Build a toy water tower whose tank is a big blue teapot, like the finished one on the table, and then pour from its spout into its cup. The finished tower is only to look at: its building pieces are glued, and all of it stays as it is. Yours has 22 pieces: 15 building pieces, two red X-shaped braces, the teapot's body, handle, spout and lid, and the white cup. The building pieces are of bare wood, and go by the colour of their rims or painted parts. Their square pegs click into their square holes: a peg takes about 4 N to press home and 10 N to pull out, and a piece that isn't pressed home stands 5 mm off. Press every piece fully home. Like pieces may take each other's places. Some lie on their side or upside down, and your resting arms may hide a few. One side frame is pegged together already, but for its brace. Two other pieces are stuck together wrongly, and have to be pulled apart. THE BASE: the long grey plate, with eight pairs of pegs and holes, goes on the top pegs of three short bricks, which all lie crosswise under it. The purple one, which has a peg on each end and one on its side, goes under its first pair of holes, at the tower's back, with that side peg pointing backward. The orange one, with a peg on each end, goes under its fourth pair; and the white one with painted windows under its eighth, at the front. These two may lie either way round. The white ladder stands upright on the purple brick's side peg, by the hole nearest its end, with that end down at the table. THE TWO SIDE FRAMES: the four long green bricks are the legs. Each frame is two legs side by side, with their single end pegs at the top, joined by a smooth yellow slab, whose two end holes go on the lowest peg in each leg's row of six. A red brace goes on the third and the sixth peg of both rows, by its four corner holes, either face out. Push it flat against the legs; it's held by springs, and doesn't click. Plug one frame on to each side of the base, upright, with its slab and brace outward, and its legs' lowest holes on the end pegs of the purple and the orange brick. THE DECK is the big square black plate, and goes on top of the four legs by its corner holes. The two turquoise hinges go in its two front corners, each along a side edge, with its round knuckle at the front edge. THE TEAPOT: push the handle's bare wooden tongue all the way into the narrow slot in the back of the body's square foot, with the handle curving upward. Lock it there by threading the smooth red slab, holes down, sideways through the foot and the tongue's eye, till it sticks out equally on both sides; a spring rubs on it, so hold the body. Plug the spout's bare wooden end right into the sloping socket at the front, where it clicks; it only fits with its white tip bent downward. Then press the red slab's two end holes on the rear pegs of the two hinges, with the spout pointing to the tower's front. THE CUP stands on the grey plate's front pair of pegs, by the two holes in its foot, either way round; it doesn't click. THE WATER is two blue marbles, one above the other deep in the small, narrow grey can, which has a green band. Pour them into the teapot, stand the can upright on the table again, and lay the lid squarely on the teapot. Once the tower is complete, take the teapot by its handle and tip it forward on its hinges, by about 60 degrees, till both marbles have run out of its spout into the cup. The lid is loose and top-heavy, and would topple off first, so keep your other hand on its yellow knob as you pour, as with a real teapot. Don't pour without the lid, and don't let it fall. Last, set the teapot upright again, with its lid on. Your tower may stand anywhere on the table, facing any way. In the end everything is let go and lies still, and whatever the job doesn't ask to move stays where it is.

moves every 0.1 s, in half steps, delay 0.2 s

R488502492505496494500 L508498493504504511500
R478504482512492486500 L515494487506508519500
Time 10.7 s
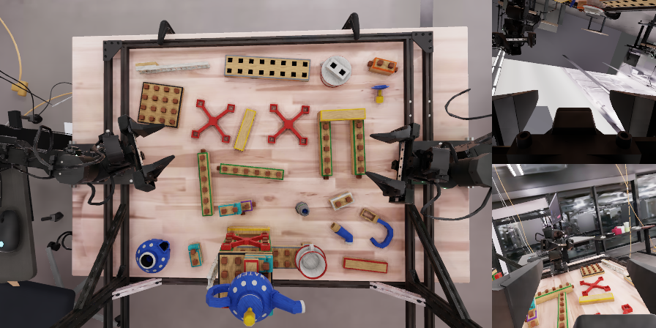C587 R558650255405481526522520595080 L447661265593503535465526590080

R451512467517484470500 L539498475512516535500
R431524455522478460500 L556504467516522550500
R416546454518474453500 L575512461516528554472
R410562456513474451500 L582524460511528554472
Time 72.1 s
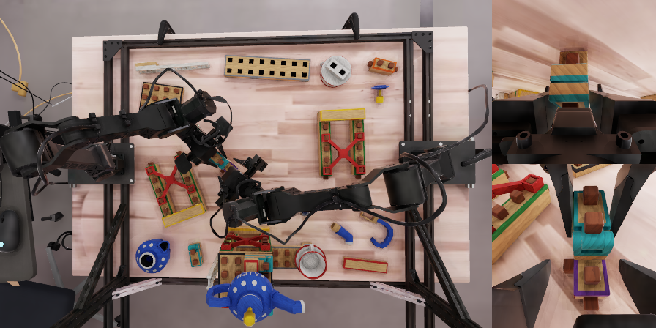C587 R475705248442565549565501576065 L472701252551564443573501568033

R496508500
R499498502500500500463
R499498502500500500463
R499498502500500500476
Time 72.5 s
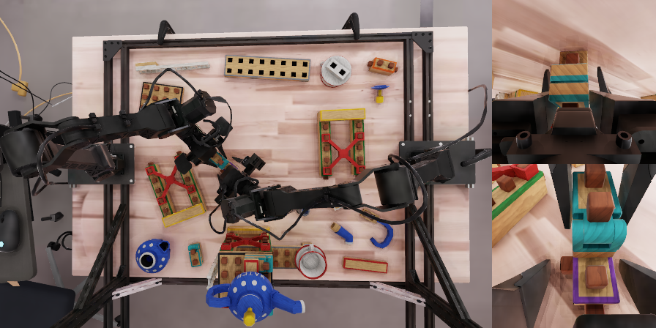C587 R474709249442565550566500575059 L472701252551564443573501568033

R498498499500500500487
R500500500500500500487
R498498499499500502487
hold
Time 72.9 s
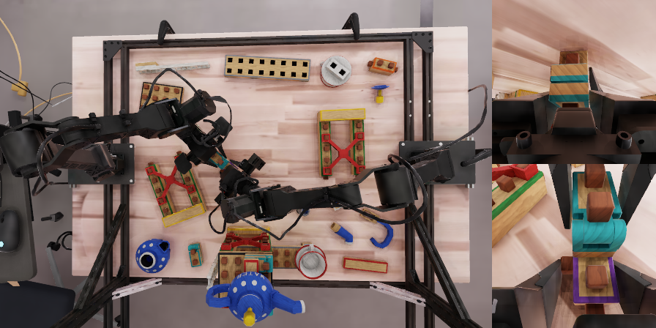C587 R474709249443565550566500575042 L472701252552564443573501568033

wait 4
R506512501500500496490 L502498501
R512526499500498491490
R516536499501498489490 L504494500500500496490
R522548500501498485490 L505490498
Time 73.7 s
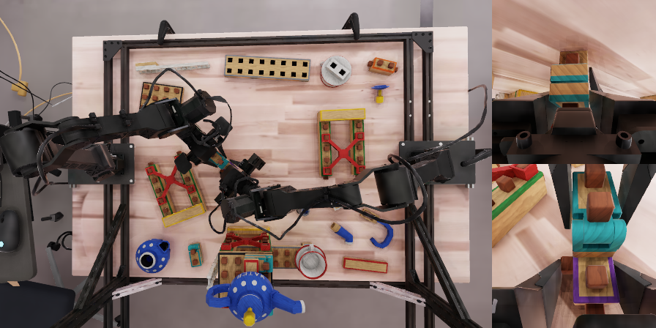C587 R474709249443565550566500575042 L472701252551564443573501568033

R525548499499498484490 L505488498498502495490
R525552499499496484490 L509484500499502493490
R525552499501498485490 L510484498499502493490
R527552500499498484490 L512480499497502492490
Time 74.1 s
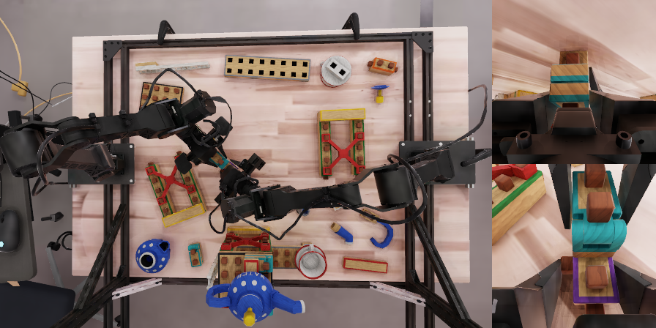C587 R474710249443565550566500575042 L472701252552564443573501568033

R521542499500498487490 L512478499498502490490
R519536498499498488490 L510480498500502491490
R514528498500498491490 L507480499
R512522499501498494490 L507478499499500497490
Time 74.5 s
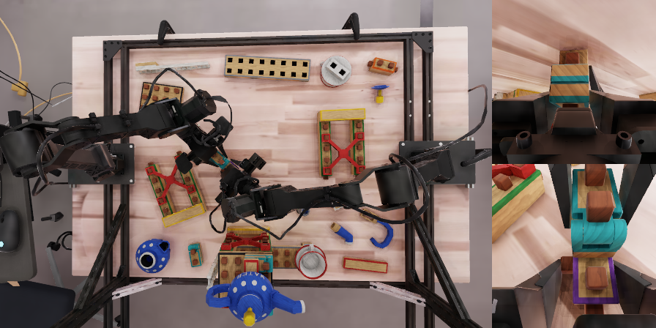C587 R475709249443565550566499575042 L473700252553563443573500568033

R499498497499500502490 L500468500499500502490
R487478498498500508490 L493458501500498504490
R487476498500500509490 L491470500
R489478499500500509490 L493490501502498505490
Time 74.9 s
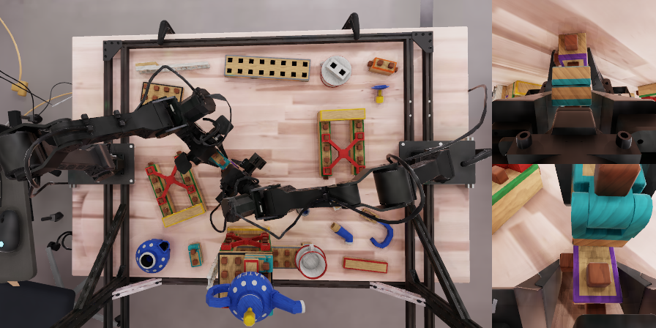C587 R475711250444566550566498575042 L474695252553562443574499567032

R494484499 L499494502
R497492501 L502496501
hold
hold
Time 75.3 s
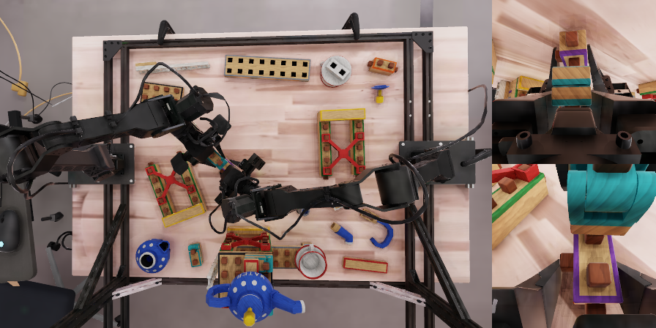C587 R474709249442565549565501576042 L472692252552564443573500568032

hold
R500504500 L494502526497494501490
R500508500 L487506554497488501490
R500510500 L470510597498478499490
R500510500 L456514626496470498490
R500506500500500500519 L436514636495464496490
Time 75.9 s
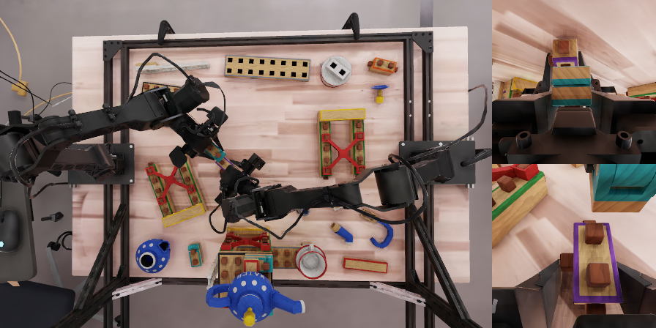C587 R474710249442565550565501576042 L471693260555563446569502572032

R500502500500500500519 L427512631494464495490
R501496498500500500515 L414508620495462493490
R503490499 L407506612495462491490
R510468494 L405508594496462489490
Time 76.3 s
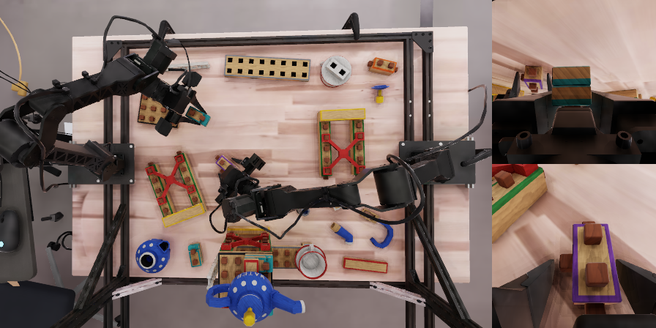C587 R474711249442565550565501576059 L458695286569560459549502587032

R515450492499500497500 L408508582499464488490
R492450521496492494520 L436518549497476492490
R471466550495486493520 L462522528498486495490
R447480594494480495513 L488518507
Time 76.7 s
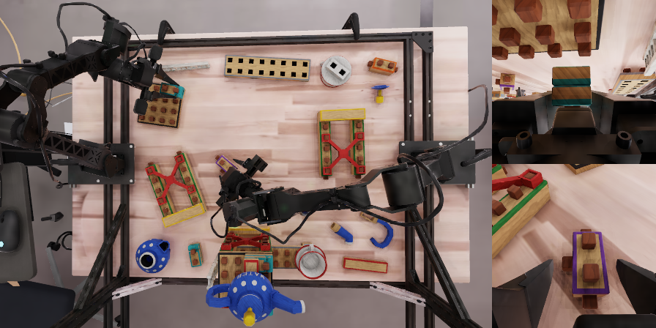C587 R475704248442565549565500576064 L440697304581554478526501597032

R436492616494474495500 L496510503
R437488632496470498500
R446486638501470503500
R460480636506470505500
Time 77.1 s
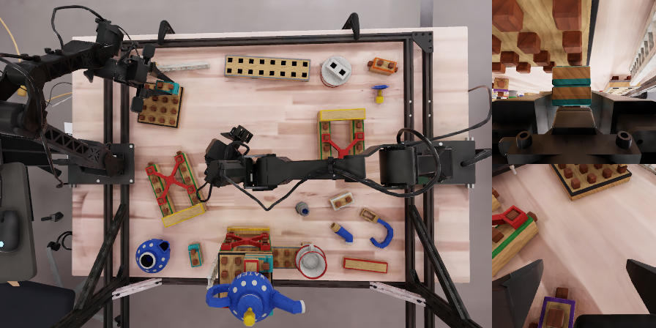C587 R465700267439570537553502585079 L437699307583552481522501598032

R468474638507470508500
R483480603505478507500
R492486567504484506500
R497496525503492504500
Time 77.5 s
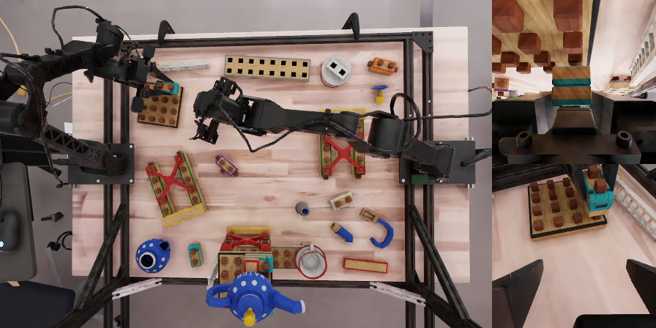C587 R458696295430566526535501594079 L437700306583552481522501598032

R498498508
hold
hold
hold
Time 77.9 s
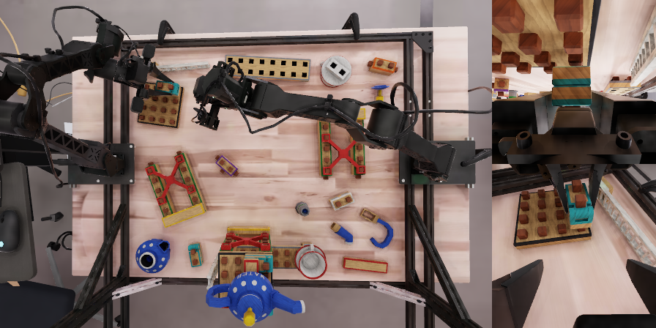C587 R457695300427564523530500595079 L437700306583552481522501598032

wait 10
L502504501
L503506499502498501490
L502504501
hold
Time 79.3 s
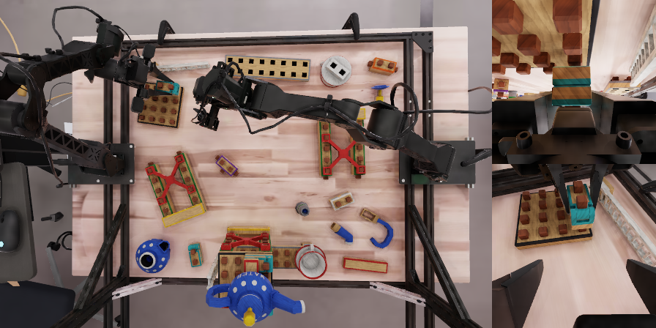C587 R457695300427564523530501595079 L437700306583552481522501598032

L499504502
L500508500
L502512501
L502512501
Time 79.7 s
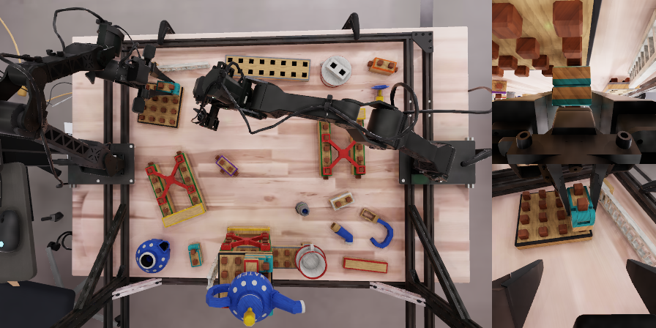C587 R457695300427564523530501595079 L437701307583552482521501598032

L502508501
L500506500
hold
hold
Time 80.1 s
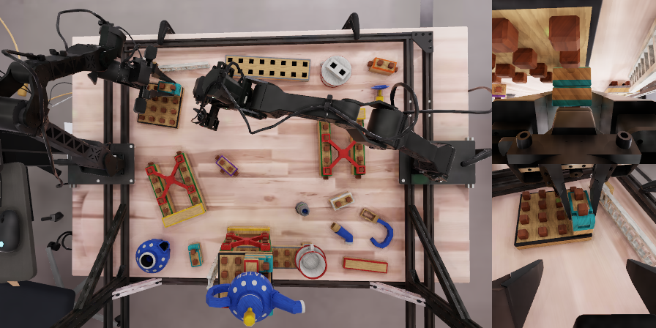C587 R457695300427564523530501595079 L437703307583552482521500598031

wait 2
L500504500
L498508499
L499512497499500502490
L497516496
L497514496
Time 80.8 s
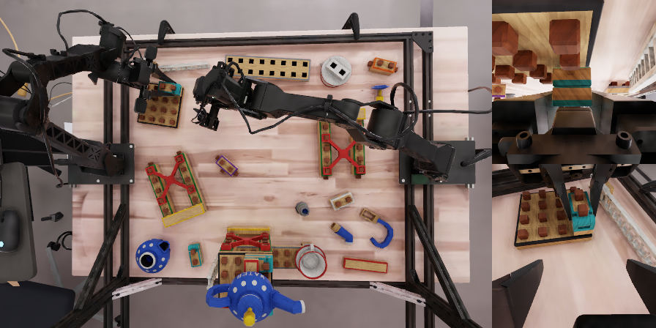C587 R457695300427564523530501595079 L437703307584552482521500598031

L497512496496500503490
L499508497
L501502498500500500490
L500496500
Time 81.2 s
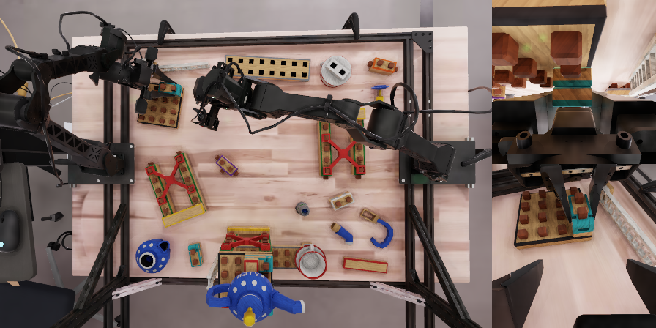C587 R457695300427564523530501595079 L437704307584551482520501598031

L503492499499500497490
L502494501
hold
hold
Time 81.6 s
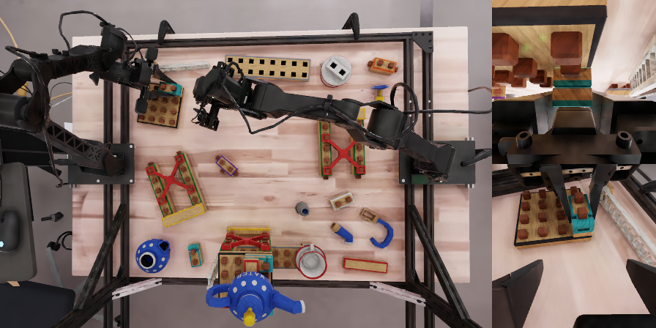C587 R457695300427564523530501595079 L438704307584552482521501598031

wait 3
L502500501500500500514
L500500500500500500511
L498498499500500500508
L496496500
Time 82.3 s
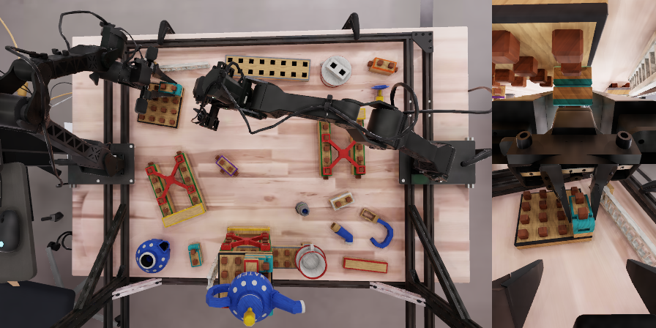C587 R457695300427564523530501595079 L438704307584551482521501598037

L485476504
L476456508
L473450505
L476454504
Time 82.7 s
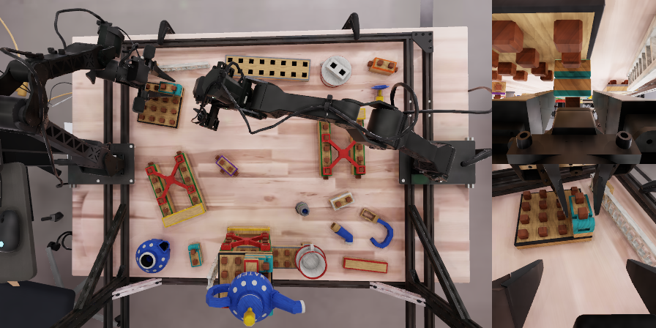C587 R457695300427564523530501595079 L436701307584551482520501598041

L486474502
L493492501
hold
hold
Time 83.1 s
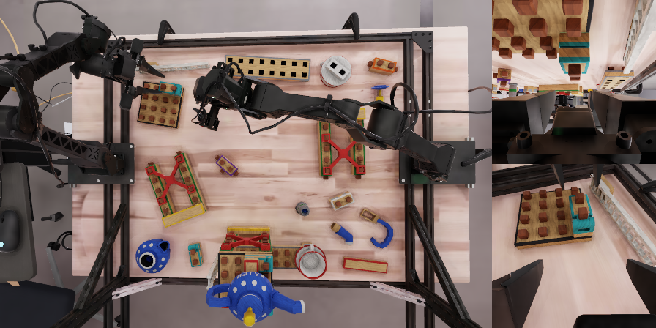C587 R457695300427564523530501595079 L432693308584551482521501598041

hold
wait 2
R508484479501498498500 L488482488493496501538
R516468459501494498500 L477464475484490501538
R537444425500490500500 L468436447470484503526
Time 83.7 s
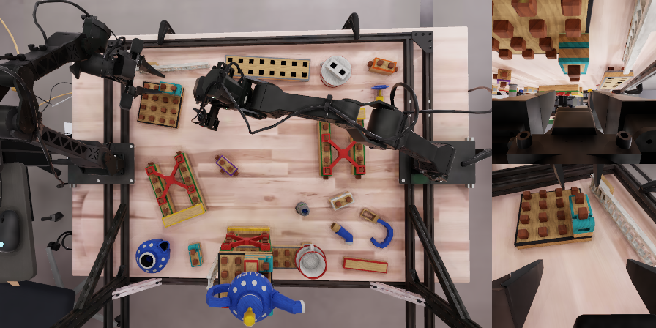C587 R457695300427565522530500595079 L432693308584551482520501598047

R554428399500486500500 L466420423457480506507
R573426389500482500500 L498448405450498524500
R584430392500482500500 L530484399448518542500
R597444398500484500500 L548518397458532562500
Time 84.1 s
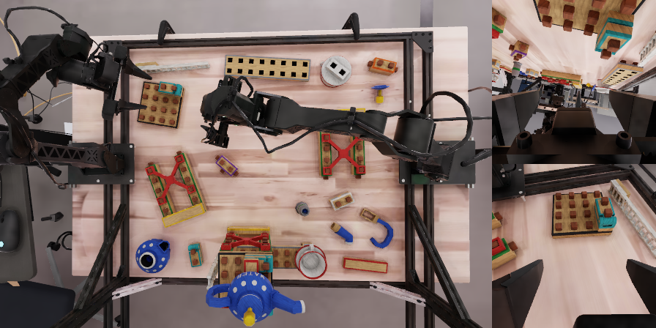C587 R465683284426565517522500597079 L426681296584550478510524596079

R602450401500484500500 L551532400468536574500
R610468407500482500500 L546534402486534578500
R616474414500482500500 L540532406500528578500
R618492424500484500500 L532526407517520569500
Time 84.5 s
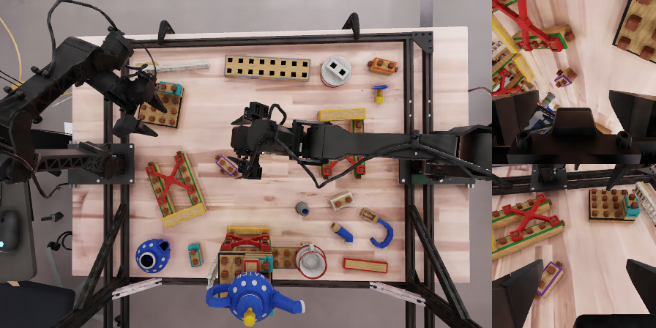C587 R485672263425565508510500599079 L435684276548570448511554583079

R614498431500484500500 L531522410530514562500
R555502442500486500500 L529516409541508547500
R497496452499488502500 L528512407549504535500
R425500454499490502500 L523504398552500517500
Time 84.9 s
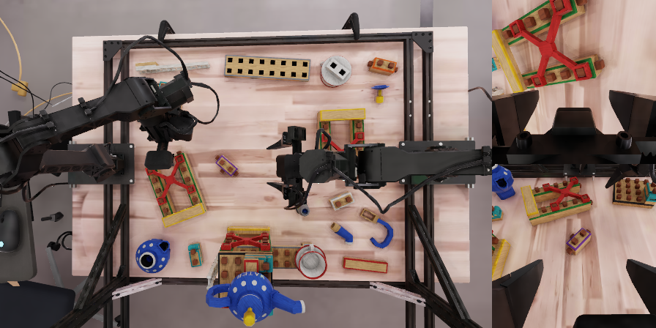C587 R506670248424565499499500600079 L441689257502589455499545589079

R380506454499492502500 L523498393552498503500
R384510463500494500500 L514490380546494487500
R412516470 L507484372541492476500
R454512484500498500500 L491478360527488462500
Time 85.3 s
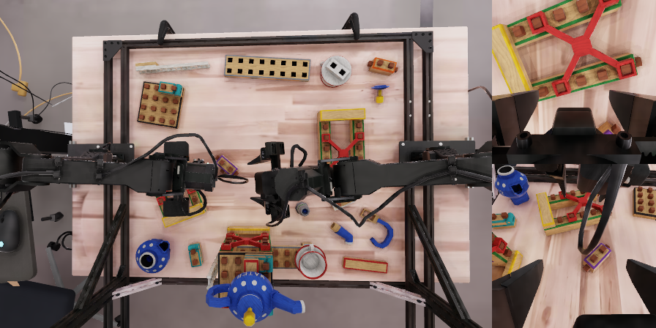C587 R491671239424565494492500600079 L446690236492599489496511599079

R484504492 L477472353516488454500
L470478352502488454500
L470486356493490459500
L504524379491492473500
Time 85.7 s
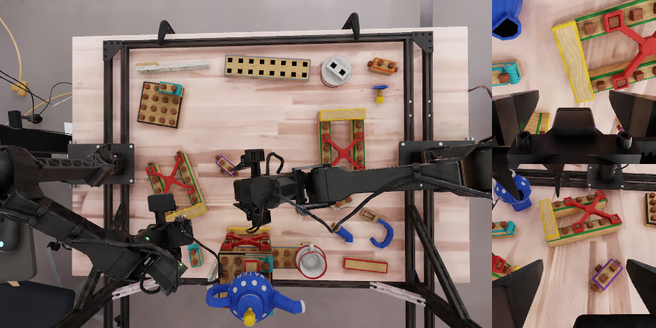C587 R483673236425565493491501600079 L443686208517598508489494599079

L537556398494492486500
L544562433497494496500
L535550455
L517526479
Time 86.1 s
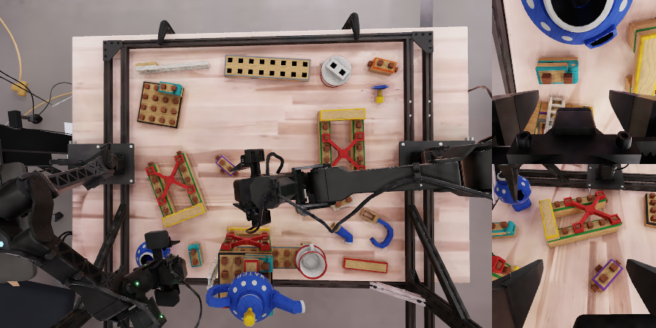C587 R483673236424565493491501600079 L445692185533594506483500599079

L506508492
hold
hold
hold
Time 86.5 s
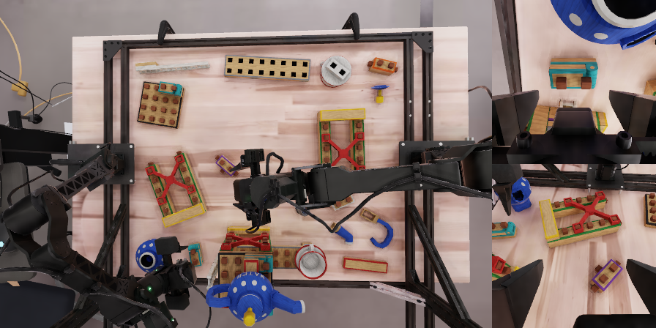C587 R483673236424565493491501600079 L448697181533594506482500598079

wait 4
L502518501
L504534500
L510552503
L510558503
L507546504501498498500
